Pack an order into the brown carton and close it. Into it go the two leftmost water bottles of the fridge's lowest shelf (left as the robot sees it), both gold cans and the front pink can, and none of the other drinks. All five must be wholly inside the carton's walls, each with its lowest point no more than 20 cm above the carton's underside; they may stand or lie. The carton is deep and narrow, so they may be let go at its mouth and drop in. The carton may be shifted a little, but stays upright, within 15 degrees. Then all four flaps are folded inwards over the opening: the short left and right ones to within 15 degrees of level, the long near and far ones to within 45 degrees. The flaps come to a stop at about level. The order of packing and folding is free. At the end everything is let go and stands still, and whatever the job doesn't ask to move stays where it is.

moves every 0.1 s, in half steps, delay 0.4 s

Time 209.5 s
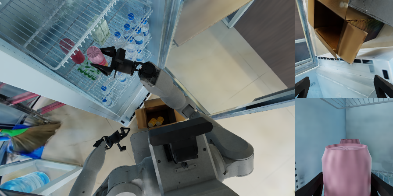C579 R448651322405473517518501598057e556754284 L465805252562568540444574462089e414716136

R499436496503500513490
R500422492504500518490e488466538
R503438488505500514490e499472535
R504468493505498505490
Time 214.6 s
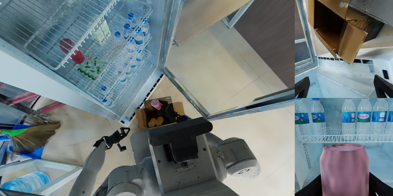C579 R514782298416497554554502584054e639756200 L465805252562568540444574462089e414716136

R520636480
R501608490
R492578500
R489532501502500501520
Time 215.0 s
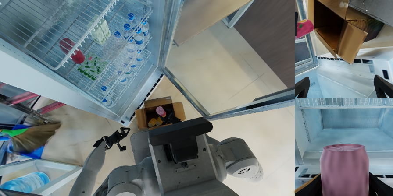C579 R524809290417507555555501583054e640753196 L465805252562568540444574462089e414716136

R492508500500500500520
R493496494500498500517
R498506491
R500510492
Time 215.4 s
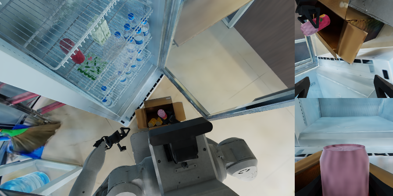C579 R526829288417508556556501583055e633758197 L465805252562568540444574462089e414716136

R500510492
R500508494
R501506496
R501502496
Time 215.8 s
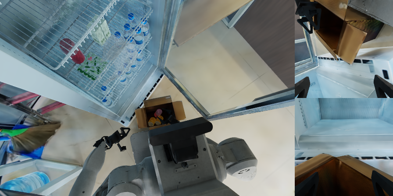C579 R525827289417506556556501583073e632758197 L465805252562568540444574462089e414716136

hold
hold
R491470502501498502477
R482438506502494507477
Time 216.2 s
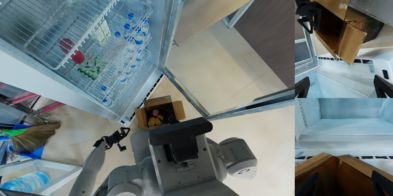C579 R525827289417507555556501583073e632758197 L465805252562568540444574462089e414716136

R461404513503490511487
R451390522505490512500
R432388530507488512500
R420390535507488512500
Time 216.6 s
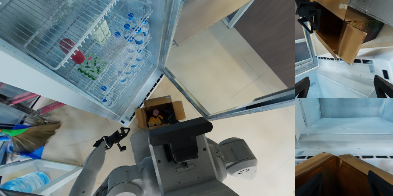C579 R523825289416507554555501584055e632758197 L465805252562568540444574462089e414716136

R413396539505488512500e457530530
R410396542505490514500e446534531
R407392539504490516500
R409390538507490514500
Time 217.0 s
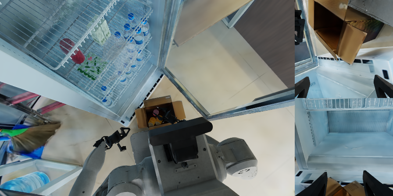C579 R513806292412499548548502588049e633759200 L465805252562568540444574462089e414716136

R415388539507488514500
R415390539508486517500
R416386538509484519500e426530561
R417384538509482521500e421528564
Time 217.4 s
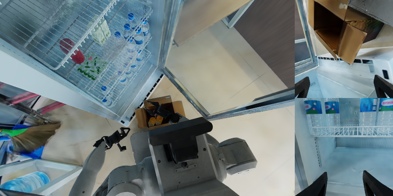C579 R496787298409492540540503592049e624764207 L465805252562568540444574462089e414716136

R420388537507482520500
R422392535507482519500
R438414529507486514500
R453432523505490512500
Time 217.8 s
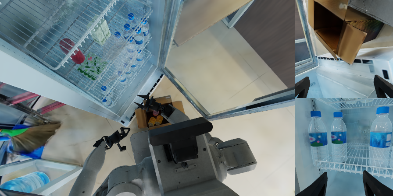C579 R480767305406480529529502596049e613770218 L465805252562568540444574462089e414716136

R476462512502496507500
R489488503
hold
hold
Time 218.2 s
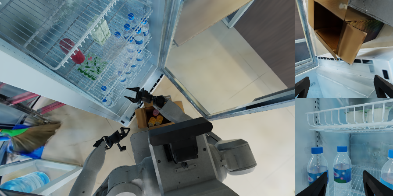C579 R467748310407468517518500598049e601773230 L465805252562568540444574462089e414716136

hold
hold
R465500505499496502500
R429502510499494502500
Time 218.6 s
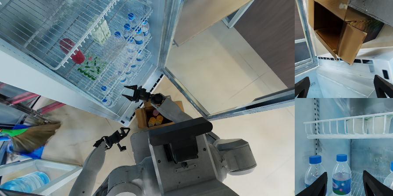C579 R465744311407466516517500599049e597774233 L465805252562568540444574462089e414716136

R397494514501492504500
R390480518502492507500
R403478516504494507500
R420482514503496505500
R435490510
R440496507501498502500
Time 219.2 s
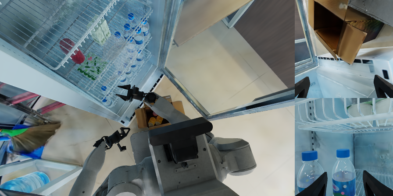C579 R451749313406467513513503599049e587774237 L465805252562568540444574462089e414716136

R462494502501498502466
R480492497502498501466
R494494498502500501478e509498521
R500494500502500501479e514498524
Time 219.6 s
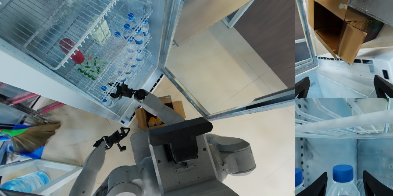C579 R436745315407464510510502599049e574772243 L465805252562568540444574462089e414716136

R501494502502500501479
R503496503
R514476495
R523456490e530502506
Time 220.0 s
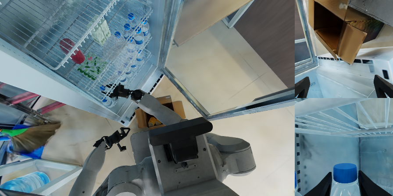C579 R432746314407464509509502600036e571772245 L465805252562568540444574462089e414716136

R533438486e534504503
R536430489503500505490
R522448494502500507490
R509466496502500507490
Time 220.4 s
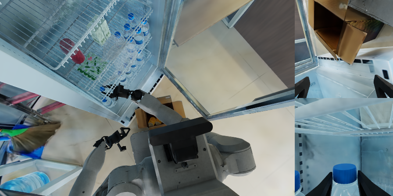C579 R433745313406466509509502600034e573772247 L465805252562568540444574462089e414716136

R502484501
R502486501
R502484501
R502484501
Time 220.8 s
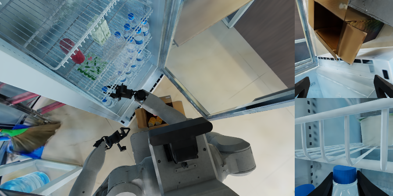C579 R438738311406466508508501600032e578772247 L465805252562568540444574462089e414716136

R502484501
R500488500
R500492500
R500494500
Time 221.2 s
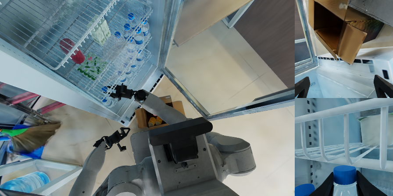C579 R438738311406466508508501600029e578772247 L465805252562568540444574462089e414716136

R500496500
hold
hold
hold
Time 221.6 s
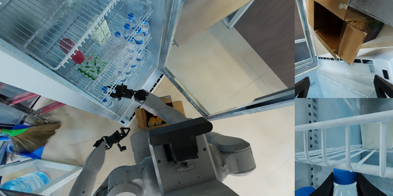C579 R438737311407464508508501600029e578772247 L465805252562568540444574462089e414716136

R530498489
R562498477499502502490
R587502467
R598512466499500502490
R596524466498500499490
R596532467499502498490e585498438
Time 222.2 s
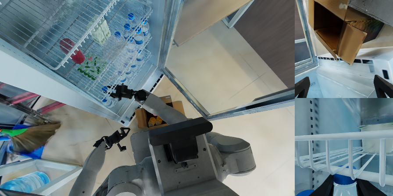C579 R440735310407463508509501600029e581773246 L465805252562568540444574462089e414716136

R592560466497512489490e586492417
R561558475497512489490
R559576472492514483490
R541556478495508486490
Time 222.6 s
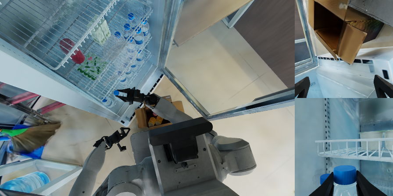C579 R458736305408462510510501599029e596773237 L465805252562568540444574462089e414716136

R559564481495516486490
R544558483497510489490
R563574482493516486490
R543558480495510486490
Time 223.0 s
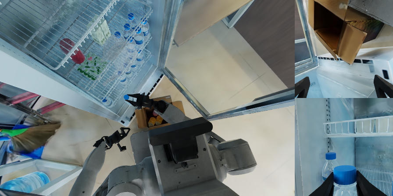C579 R471746301407468519519503598029e608772226 L465805252562568540444574462089e414716136

R560574477494516484490
R543556480495510488490
R564574478494516484490e540472436
R581600470494520478490
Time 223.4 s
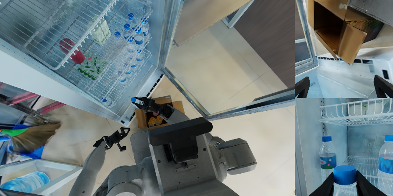C579 R480756299407476529529503596029e617769217 L465805252562568540444574462089e414716136

R603620470490528475490
R594644457488524474490
R580648457488522474490
R549650470492512483490e489488456
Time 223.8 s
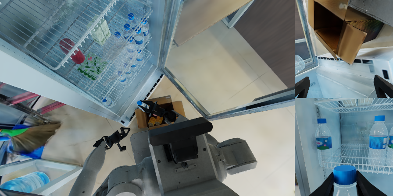C579 R490767297409485539540503592029e624764207 L465805252562568540444574462089e414716136

R526644480497502495490e467510483
R510644494
R502640499
R498608499
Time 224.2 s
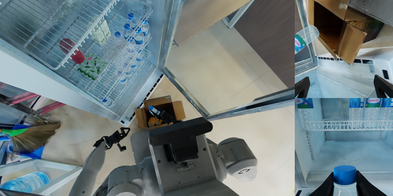C579 R508793292417501555555501583029e630758195 L465805252562568540444574462089e414716136

R496580499
R493536494502498499540
R494514492501498498540
R498502493501498498537
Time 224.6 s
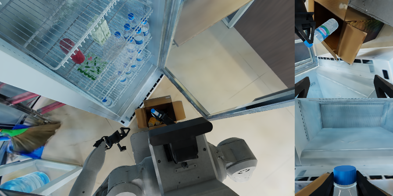C579 R512819291418503557557501582029e624761195 L465805252562568540444574462089e414716136

R503514490497498495516
R505520489497498495500
R505520489497498495500
R505520489497498495500
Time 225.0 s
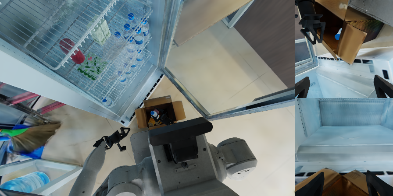C579 R510823292418500557557501582064e619763197 L465805252562568540444574462089e414716136

R505512491
R502510492
R501506496
R501506498
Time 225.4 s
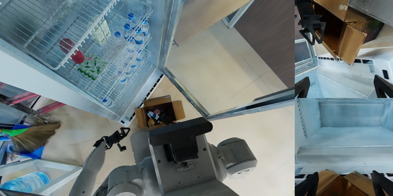C579 R510823292418500557557501582074e619763197 L465805252562568540444574462089e414716136

hold
hold
hold
hold
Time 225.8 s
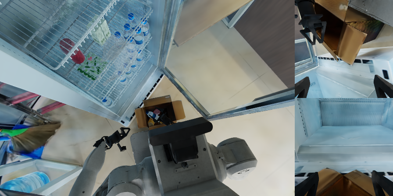C579 R510824292418501557557500582074e619763197 L465805252562568540444574462089e414716136

R494468500501496502474
R485434502501492504474
R470398504504490509485
R460380510505490512500
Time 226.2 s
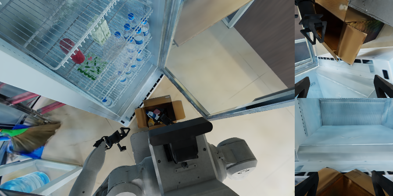C579 R510824291418501557557500582074e620763197 L465805252562568540444574462089e414716136

R444382510505488512500
R433384511505486512500
R427384518505488512500
R426382522505488512500e456520517
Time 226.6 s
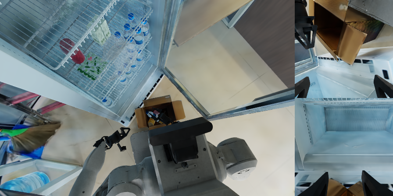C579 R506812292415498552552501585046e622763197 L465805252562568540444574462089e414716136

R423378519505486512500e449522520
R420378514505486514500
R421376510506474516500
R424378513507462519500
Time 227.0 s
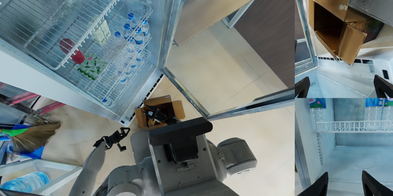C579 R493791293410492544544502590047e620764201 L465805252562568540444574462089e414716136

R429380516508462517500
R434382522508466517500
R443400514507472514500
R453422504505478512500
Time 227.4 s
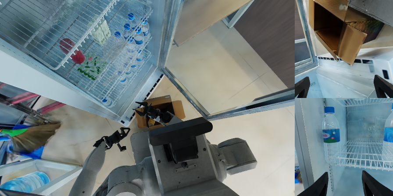C579 R477769293406482528528504596047e612769208 L465805252562568540444574462089e414716136

R476458504502490507500e467506522
R491486502e483502502
hold
R500504500
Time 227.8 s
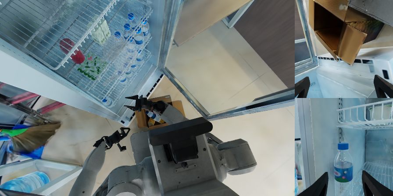C579 R466748295404472506506501600047e604773224 L465805252562568540444574462089e414716136

hold
hold
hold
R467500506500494500500
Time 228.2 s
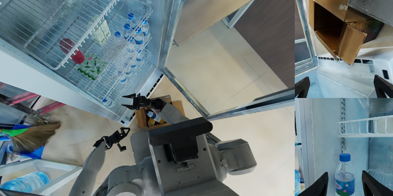C579 R464744296405469503503500600047e600773227 L465805252562568540444574462089e414716136

R436500514500488500500
R412494520501486502500
R409480523502488507500
R417484515501492504500
R426486505501494504500
R438490500501494502500
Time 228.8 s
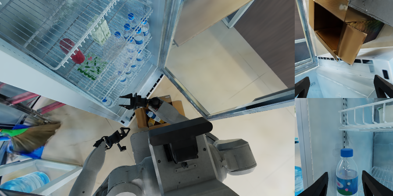C579 R457748296404471498497501600047e595774231 L465805252562568540444574462089e414716136

R445496498
R466494495502498501468
R485490494501500502468
R499494496499500502481
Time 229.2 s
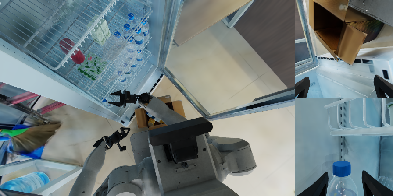C579 R442745298405469492491501600047e581774239 L465805252562568540444574462089e414716136

R500496500499500502486
R501496502502500501487
R501496502502502501487e509500515
R501476502e509500515
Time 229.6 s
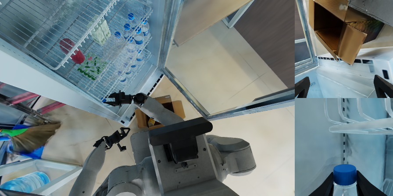C579 R435746297405469490489501599029e576773240 L465805252562568540444574462089e414716136

R502460501501500502490
R502442501
R502432501500500508490
R501442502502502509490
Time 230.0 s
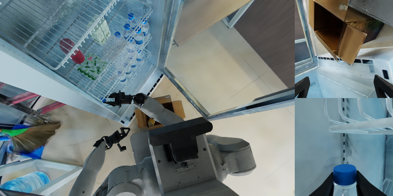C579 R435746296405469491490501599029e576773241 L465805252562568540444574462089e414716136

R499460504500502508490
R499476504
R499478504
R499478504
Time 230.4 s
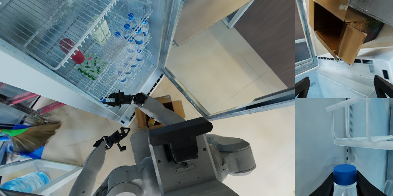C579 R436741295405470489489501599029e577773242 L465805252562568540444574462089e414716136

R499478504
R499480502
R499486502
R502492501
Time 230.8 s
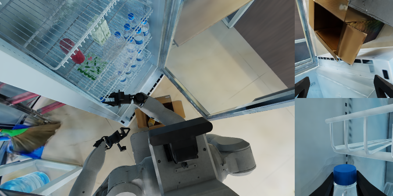C579 R435740296405470490489501599029e577773242 L465805252562568540444574462089e414716136

hold
hold
hold
hold
